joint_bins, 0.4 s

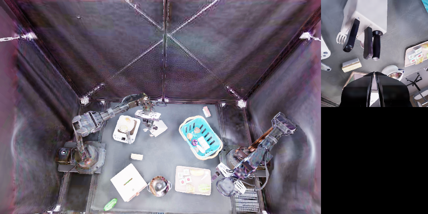R joints 42 -43 37 -2 61 2, -170 -273 271, -37 43 -82, -76 -65 -1, 62. L joints 35 17 -9 -27 90 -35, 147 79 199, -44 -15 -88, -27 -92 29, 0. Camera -232 11 1256, 44 1 -90, 3 -100 0

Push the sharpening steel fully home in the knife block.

128 128 128 128 128 128 255 129 127 130 127 127 129 0
